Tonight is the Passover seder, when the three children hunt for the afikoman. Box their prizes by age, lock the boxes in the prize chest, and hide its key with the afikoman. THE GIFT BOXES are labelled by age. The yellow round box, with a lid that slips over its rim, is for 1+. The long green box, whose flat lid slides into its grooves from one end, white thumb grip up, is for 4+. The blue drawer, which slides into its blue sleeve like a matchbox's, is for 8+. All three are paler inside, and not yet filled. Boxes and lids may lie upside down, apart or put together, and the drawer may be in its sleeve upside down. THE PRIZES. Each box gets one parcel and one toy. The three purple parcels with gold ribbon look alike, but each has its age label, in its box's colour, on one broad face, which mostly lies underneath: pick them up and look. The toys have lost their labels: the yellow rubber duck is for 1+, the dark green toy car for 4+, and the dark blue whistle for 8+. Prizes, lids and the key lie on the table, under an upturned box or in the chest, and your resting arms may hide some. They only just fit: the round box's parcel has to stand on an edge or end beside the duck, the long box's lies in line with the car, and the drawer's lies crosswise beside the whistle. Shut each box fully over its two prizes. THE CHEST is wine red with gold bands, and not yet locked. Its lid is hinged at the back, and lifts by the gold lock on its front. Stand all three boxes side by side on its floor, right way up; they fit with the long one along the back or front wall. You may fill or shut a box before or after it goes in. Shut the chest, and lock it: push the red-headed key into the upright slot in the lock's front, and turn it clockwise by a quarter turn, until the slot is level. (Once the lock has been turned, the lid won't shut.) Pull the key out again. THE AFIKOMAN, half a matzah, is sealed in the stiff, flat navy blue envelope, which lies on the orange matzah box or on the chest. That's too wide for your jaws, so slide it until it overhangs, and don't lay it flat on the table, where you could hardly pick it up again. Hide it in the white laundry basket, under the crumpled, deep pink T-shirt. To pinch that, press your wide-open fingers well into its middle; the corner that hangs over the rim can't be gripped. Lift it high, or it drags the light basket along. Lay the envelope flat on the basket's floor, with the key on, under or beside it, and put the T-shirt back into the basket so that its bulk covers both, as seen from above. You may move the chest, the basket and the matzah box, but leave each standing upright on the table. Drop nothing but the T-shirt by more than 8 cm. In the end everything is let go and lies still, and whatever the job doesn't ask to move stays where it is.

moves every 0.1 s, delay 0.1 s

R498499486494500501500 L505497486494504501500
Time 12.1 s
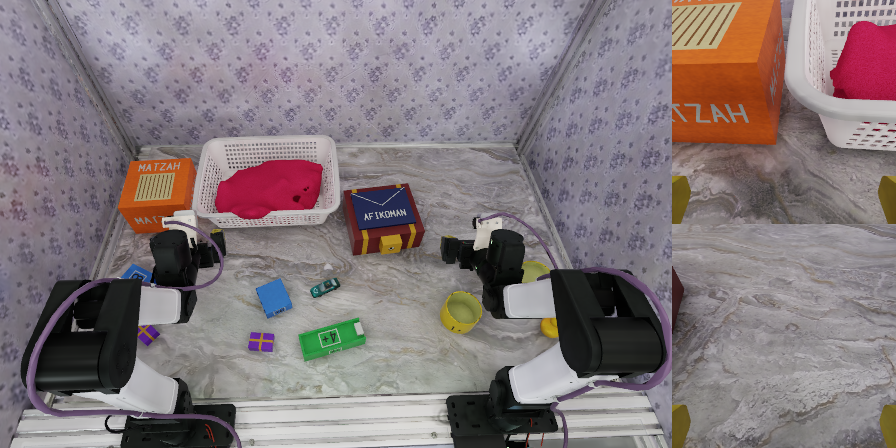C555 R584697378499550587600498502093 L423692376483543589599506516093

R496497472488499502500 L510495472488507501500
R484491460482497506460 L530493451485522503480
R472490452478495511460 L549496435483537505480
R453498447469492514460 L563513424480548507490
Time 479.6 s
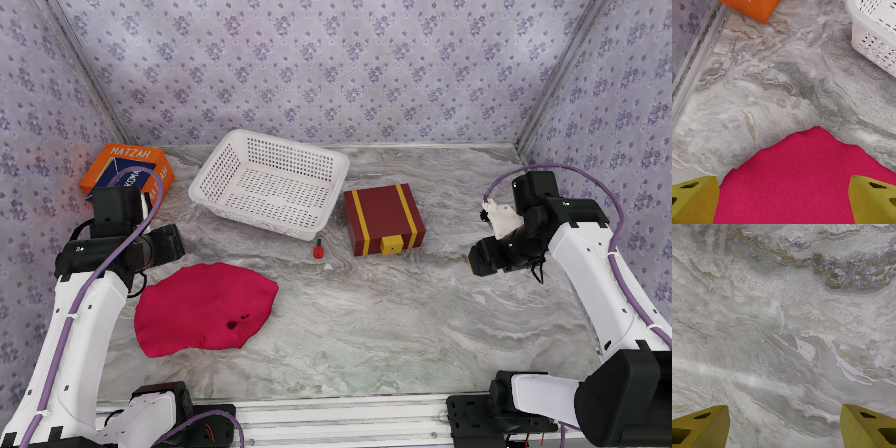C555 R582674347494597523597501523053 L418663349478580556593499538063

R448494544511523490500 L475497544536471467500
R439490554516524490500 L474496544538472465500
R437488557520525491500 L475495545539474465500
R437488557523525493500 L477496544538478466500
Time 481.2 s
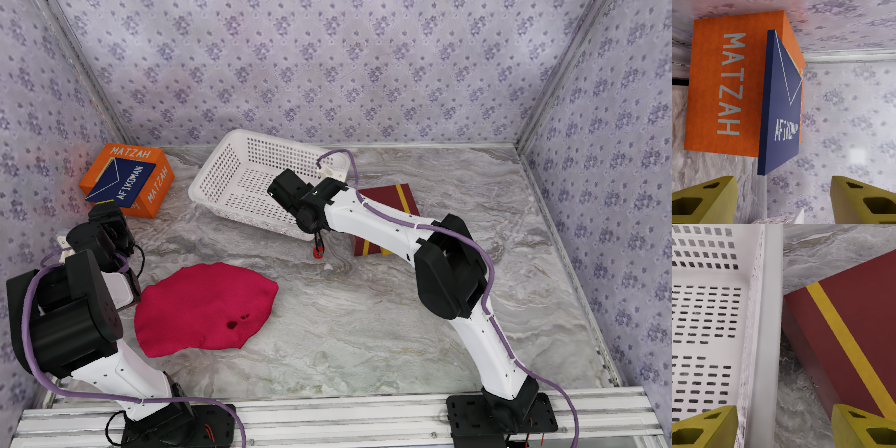C555 R504685390522573565596496472045 L382678381465523591497403524045

R494493508507502502500 L500501512512504499500
R495496506506502501500 L500505512510504499500
R495497506506502501500 L501506512510504500500
R495498504505501500500 L501510512508504499500
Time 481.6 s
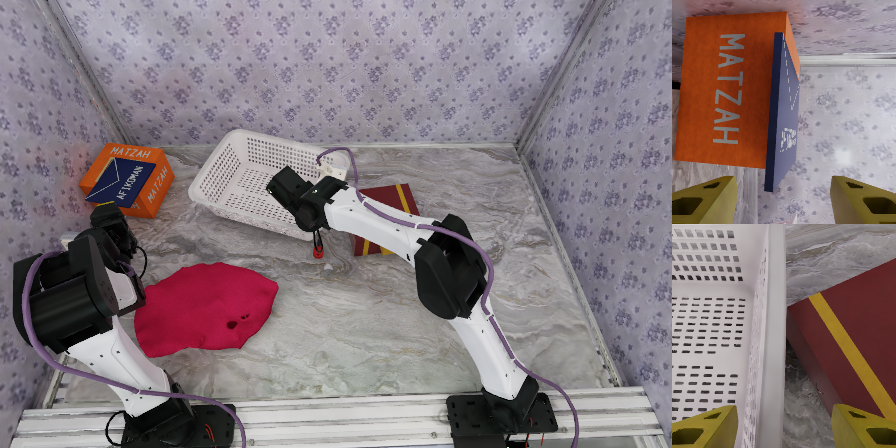C555 R503683391522571567595499470045 L380682383464516592496401516045

R495499503503501500500 L501512513507504499500
R497500502 L502505512506504499500
L503499510506504499500
L504494508505504499500
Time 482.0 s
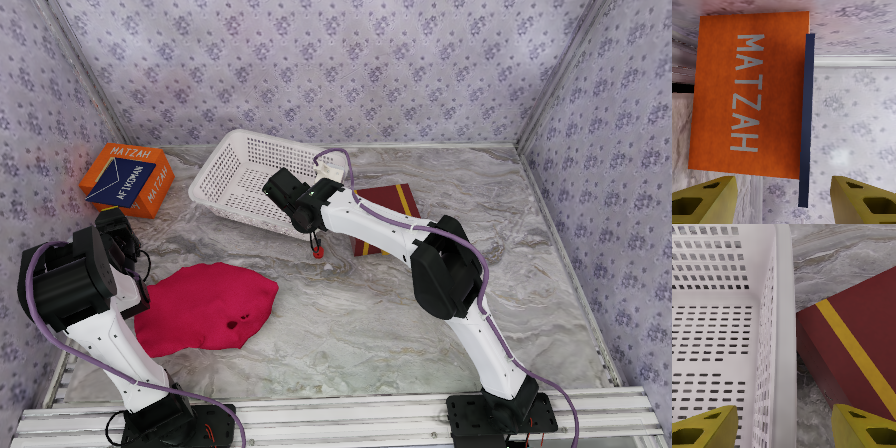C555 R501683392522568570595500469045 L380687385464514592496401514045

L504496507504504499500
L504499507503504499500
L505499506503504499500
L504500505502504498500
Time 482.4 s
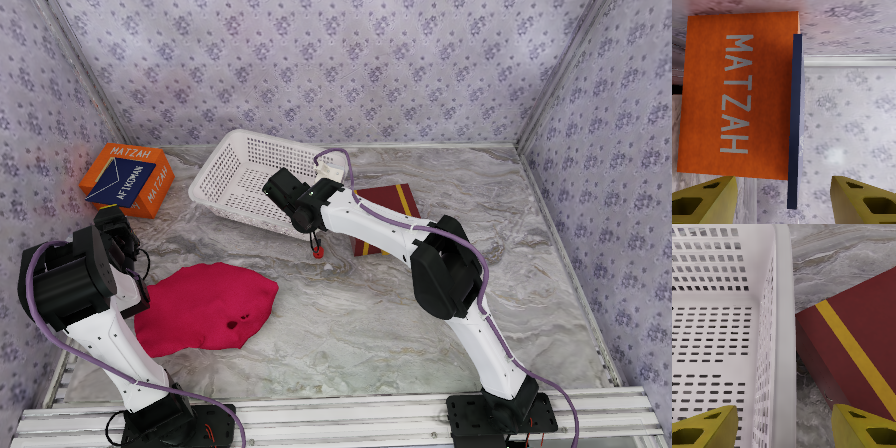C555 R501683392522568570595500469045 L379686385464512593497401512045

L504502503501503498500
L503501502
L502502501
hold
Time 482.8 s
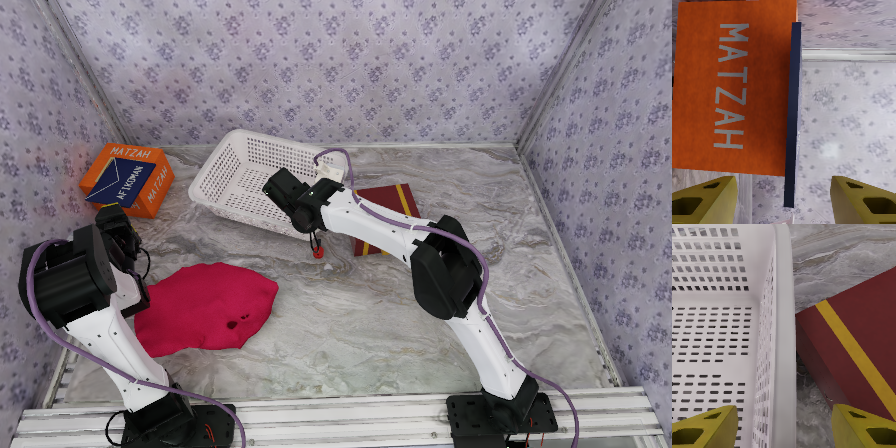C555 R501683392522568570595500469045 L380685386467510594496401510045

hold
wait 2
R501504505500499501500 L498501504
R501509511 L496502508
R502514515 L495502511
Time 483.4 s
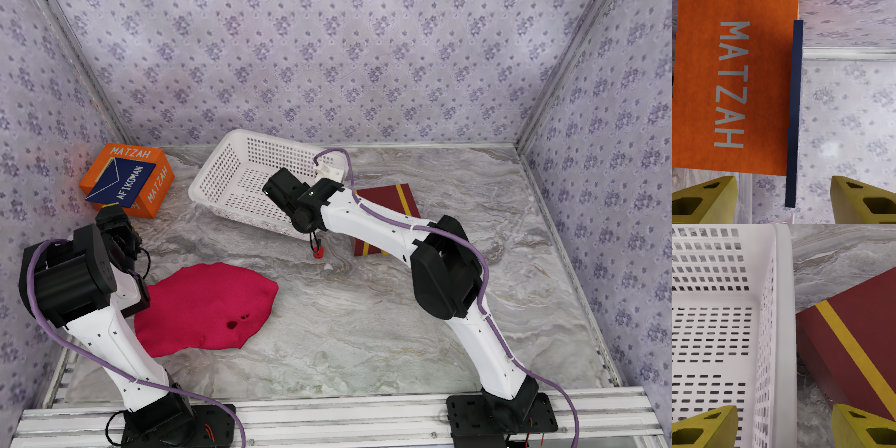C555 R501683392522568570595501469045 L380685387467510594496401509045

R505520518 L494503511
R508523518 L495504510
R509523515497498499500 L495506511497499499500
R505519509497497499500 L496509511496498499500
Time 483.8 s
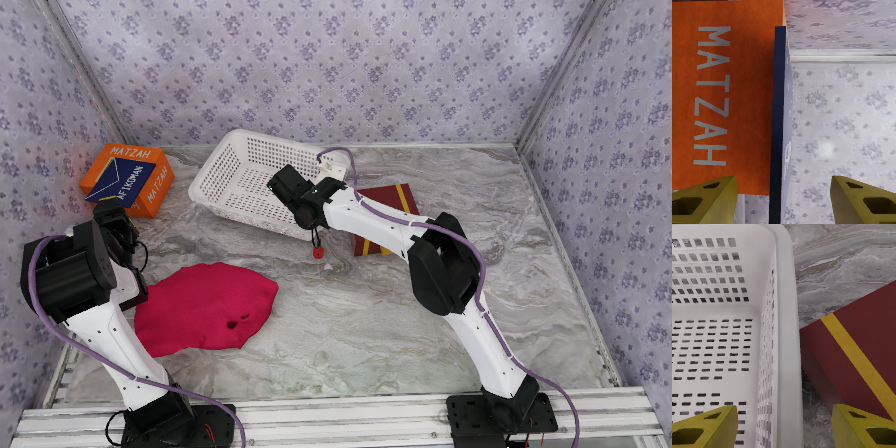C555 R503685397522567571595503468045 L378683391467507594498400506045

R501515504497497499500 L496512511496498498500
R499513501497497499495 L497513511495499498500
R499513499497497499495 L497513511495499498500
R500512499497497499490 L498511507495498498500
